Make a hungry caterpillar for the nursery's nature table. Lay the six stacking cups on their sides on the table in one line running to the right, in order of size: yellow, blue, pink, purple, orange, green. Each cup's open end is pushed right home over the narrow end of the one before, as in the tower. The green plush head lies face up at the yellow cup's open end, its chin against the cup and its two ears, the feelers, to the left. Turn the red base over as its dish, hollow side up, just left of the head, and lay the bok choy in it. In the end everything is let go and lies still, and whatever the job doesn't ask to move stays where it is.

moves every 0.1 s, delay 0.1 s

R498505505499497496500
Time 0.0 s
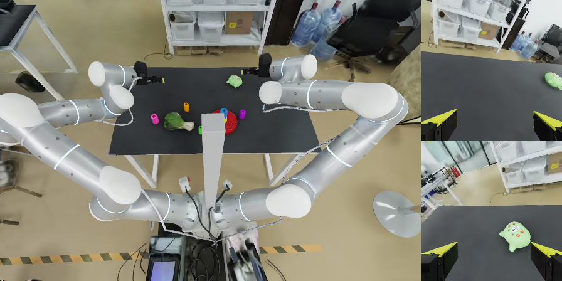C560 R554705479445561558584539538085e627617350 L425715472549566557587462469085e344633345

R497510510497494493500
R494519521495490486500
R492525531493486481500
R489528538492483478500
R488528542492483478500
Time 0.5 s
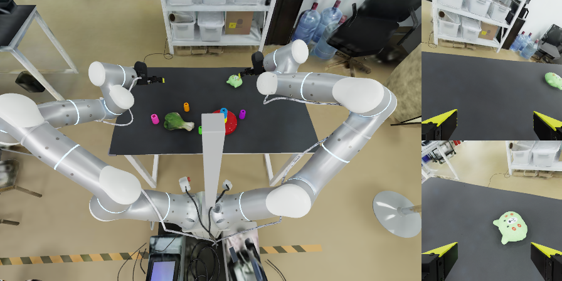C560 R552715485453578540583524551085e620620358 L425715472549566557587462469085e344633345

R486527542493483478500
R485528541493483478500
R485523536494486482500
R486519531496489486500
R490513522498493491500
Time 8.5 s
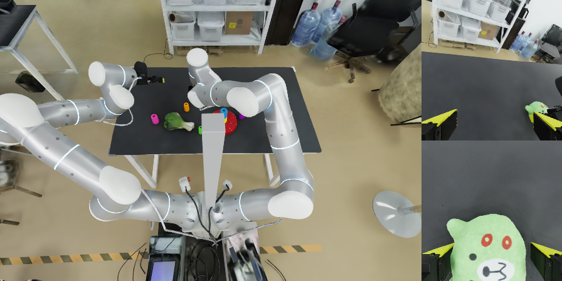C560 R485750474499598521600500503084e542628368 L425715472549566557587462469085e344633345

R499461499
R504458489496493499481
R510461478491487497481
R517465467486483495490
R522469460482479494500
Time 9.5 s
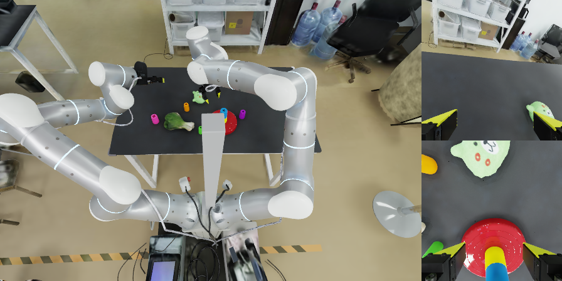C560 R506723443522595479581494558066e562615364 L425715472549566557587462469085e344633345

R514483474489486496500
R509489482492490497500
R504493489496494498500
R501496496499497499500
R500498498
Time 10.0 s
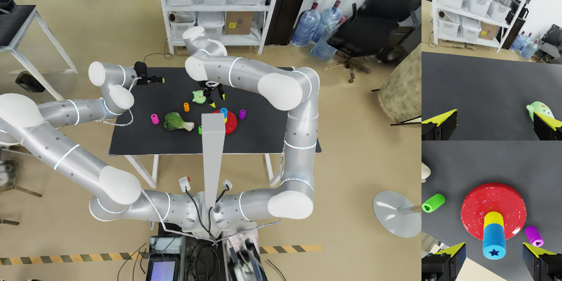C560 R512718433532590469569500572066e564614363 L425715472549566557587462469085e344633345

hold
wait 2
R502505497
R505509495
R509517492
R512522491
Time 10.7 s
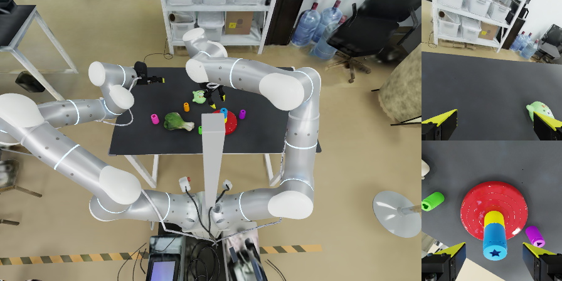C560 R513720432533590470568500573066e565614363 L425715472549566557587462469085e344633345

R514526489
R515527489
R513523491
R511520492
R508514495
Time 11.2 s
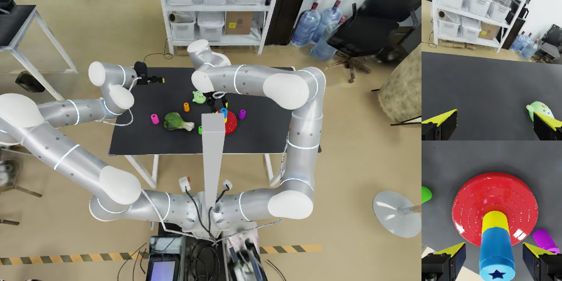C560 R518730428533590470568500573066e568613363 L425715472549566557587462469085e344633345

R507509496
R504504499
R503502501
R502501501
R502501501
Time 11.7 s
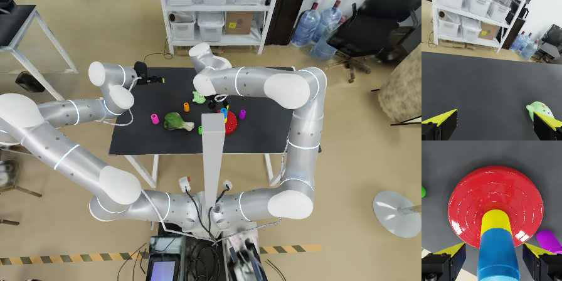C560 R519733426533589470568500573066e569613363 L425715472549566557587462469085e344633345

R502501501
R501501501
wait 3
R500500500499500500460
R500500500499500500460
R499501500500500500460
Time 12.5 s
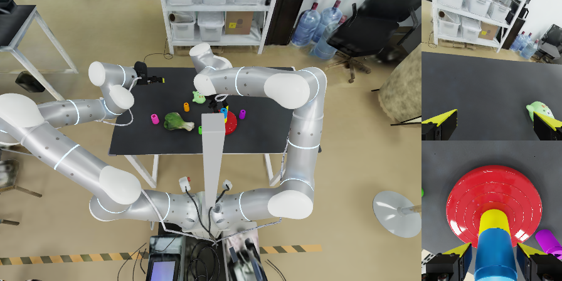C560 R520733427533589469568500573046e569614363 L425715472549566557587462469085e344633345

R499500499500500500460
R500500499499500500460
R500500499499500500460
R500498500
R500495500
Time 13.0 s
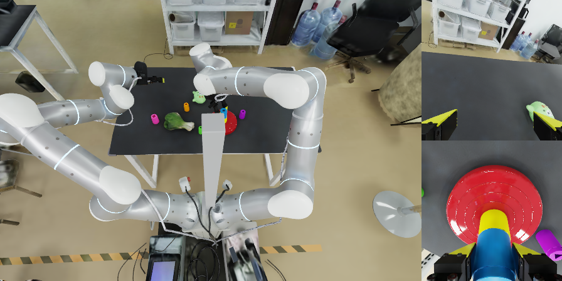C560 R520733427533589469568500573041e569614363 L425715472549566557587462469085e344633345

R500481501
R499467501
R496469513505497510490
R495479522509493519490
R503495526510491525490
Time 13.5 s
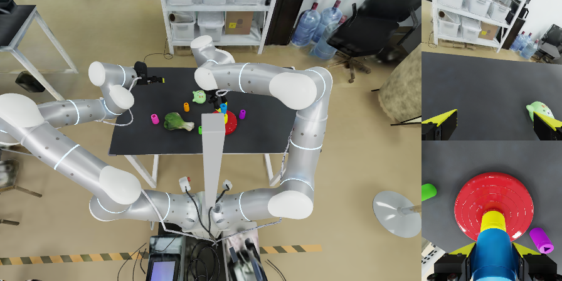C560 R518725430526593474565503576041e575612361 L425715472549566557587462469085e344633345

R506508527510490529490
R510515525509490530490
R511516525509490530490
R510517526509490529490
R509517526509491529490
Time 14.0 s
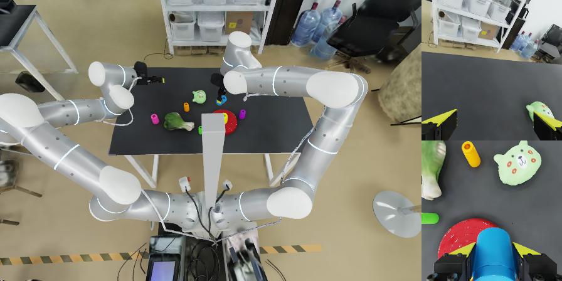C560 R516727447477597495540514590041e603615361 L425715472549566557587462469085e344633345

R507518528509491530490
R506517529509490531490
R504515532509491531490
R503514535508492531490
R501513535508492530490
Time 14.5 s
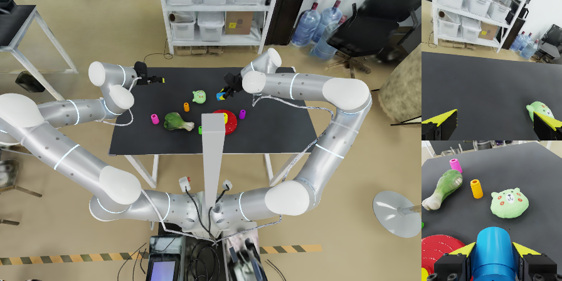C560 R517734461430571500509509599041e624636370 L425715472549566557587462469085e344633345

R501513536507493530490
R499518527504496521490
R499522521501500513490
R494520508501499507490
R493518503
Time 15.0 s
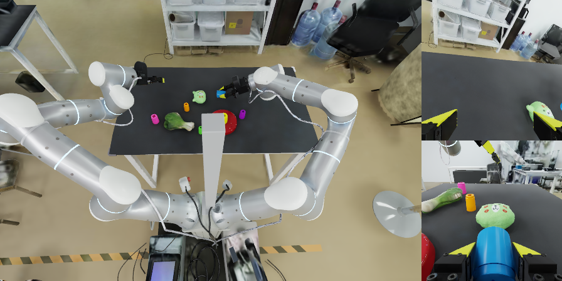C560 R516743472410543497497500600041e634664378 L425715472549566557587462469085e344633345

R495512501
R496507501
R499502502
hold
R501498501
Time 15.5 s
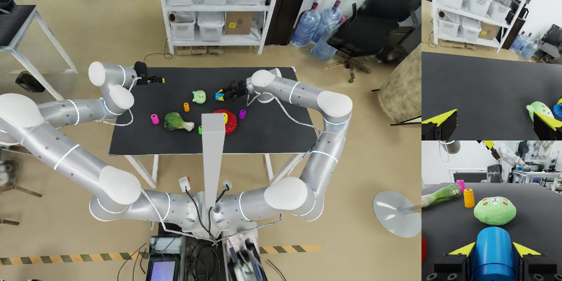C560 R515748473409541497496500600041e633669380 L425715472549566557587462469085e344633345

R501498501
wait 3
R501500501
R501502500
R502504500
R503506500
R503507499
R502507499
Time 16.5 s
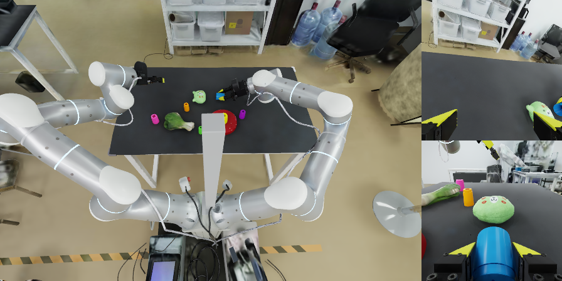C560 R516749473409541497497499600041e633669380 L425715472549566557587462469085e344633345

R501506499
R500504499
R500503499
R499502499
R499502499
R499502499
R499502499
R499502499
R499502498
R500502498
R500501499
R499500499
R499500499499500499521
R500500499499500499521
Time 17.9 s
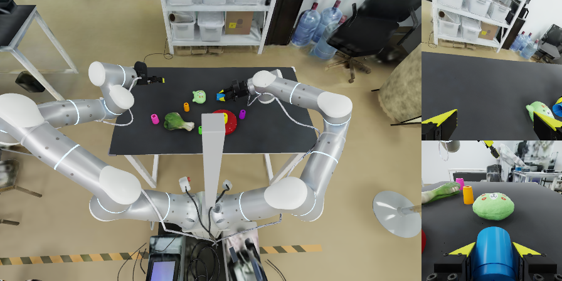C560 R517750473409541497497500600042e633670380 L425715472549566557587462469085e344633345

R500500499500500500518
hold
R501498501
R500498501
R500498501
R500498501
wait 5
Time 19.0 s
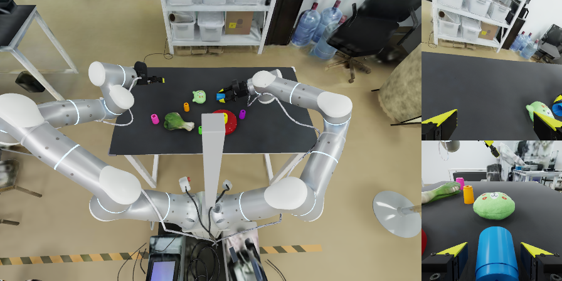C560 R516750473409542497497500600061e633669380 L425715472549566557587462469085e344633345

R502493500
R504487500
R506474498500500497508
R507464495500500493508
R502461487500500483505
R498463480499501474500
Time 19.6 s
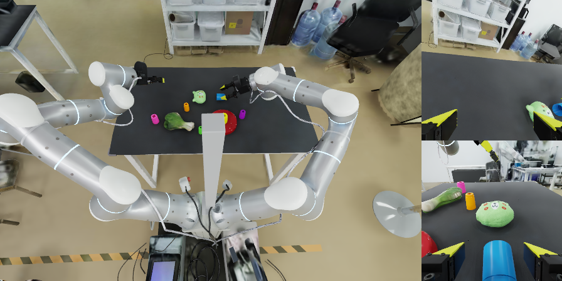C560 R519741472412548498499503600068e633660377 L425715472549566557587462469085e344633345

R490471470499499468500
R488479467499499466500
R489490467499499465500
R490495468498499465500
R490498469497500465500
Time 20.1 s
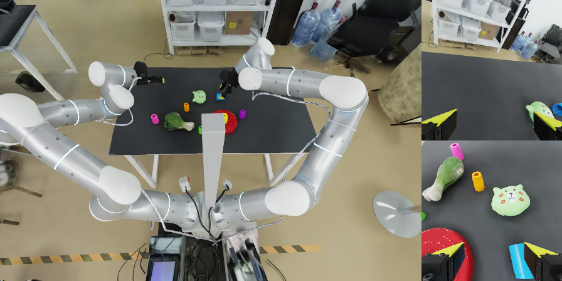C560 R516730459451587497507508599069e616630369 L425715472549566557587462469085e344633345

R489498472498500466500
R488500473498500466500
R487500473497500465500
R485500476498500466500
R483500478498500466500
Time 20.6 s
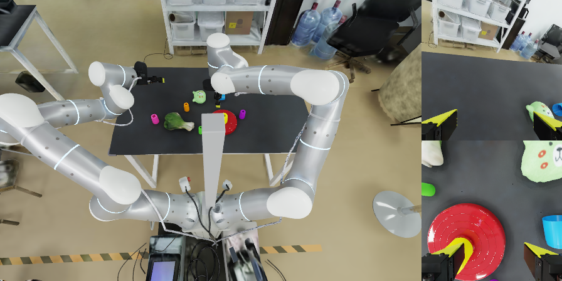C560 R514730444511599490516508598069e586616366 L425715472549566557587462469085e344633345

R484503477498500467500
R482505479498501468500
R484506482498501473500
R485508487499501478500
R491506493500500485500
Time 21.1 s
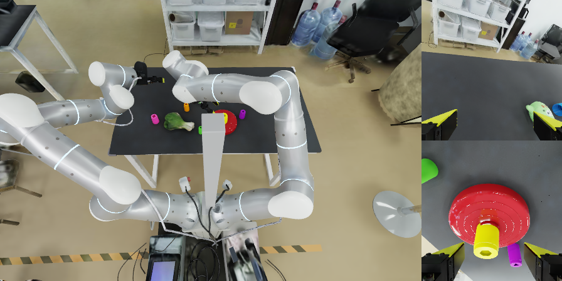C560 R509731431560579484522503597069e550620364 L425715472549566557587462469085e344633345

R494505497500500491500
R498502500500501495500
R499501502
hold
hold
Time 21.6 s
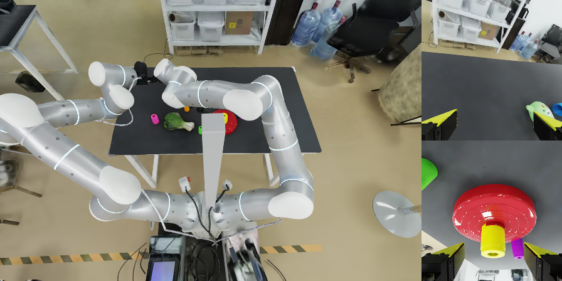C560 R507732430568571484523501597069e538626364 L425715472549566557587462469085e344633345

R502500501
hold
hold
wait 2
R505503498
R509507496
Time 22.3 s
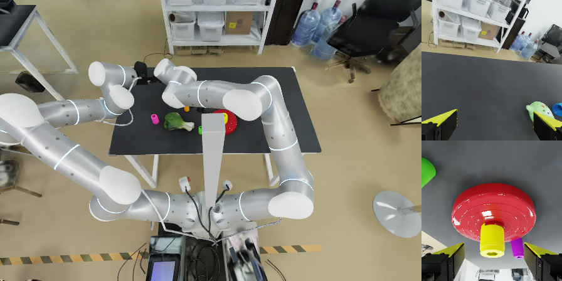C560 R507732430569571484523500597069e538626364 L425715472549566557587462469085e344633345

R516513494
R521517494
R525520493
R525520493
R521518494
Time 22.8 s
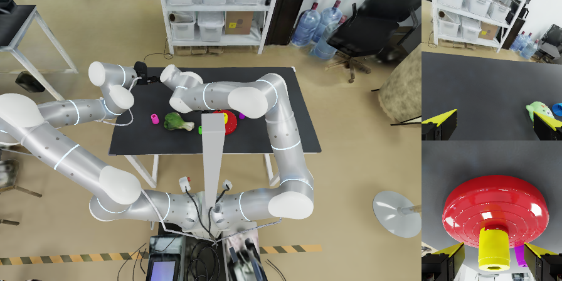C560 R514740427568571484523500597069e542624364 L425715472549566557587462469085e344633345

R518515495
R513510497
R509506498
R505503500
R502501500
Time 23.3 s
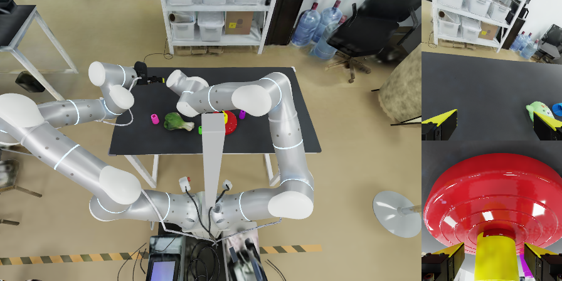C560 R520745426569571484523500597069e545623365 L425715472549566557587462469085e344633345

R501501501
hold
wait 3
R500500500500500500460
R500500500500500500460
R500500500500500500460
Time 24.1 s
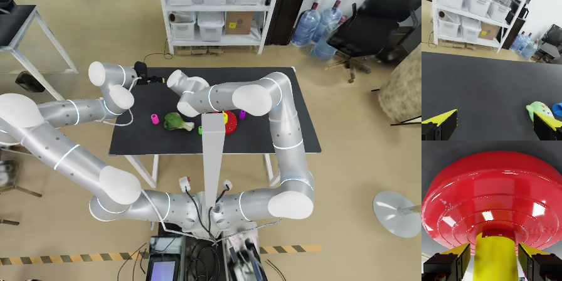C560 R521745426569571484523500597050e546623366 L425715472549566557587462469085e344633345

R500500500500500500460
R500500500500500500460
R500500500500500500460
R500493500
R500485500
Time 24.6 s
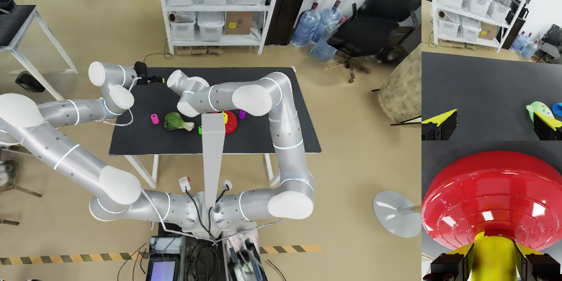C560 R521745426569571483523500597045e546623365 L425715472549566557587462469085e344633345

R498473503500499503490
R495465506501498507490
R490473517502497517490
R486485525501495526490
R491494529500495530490
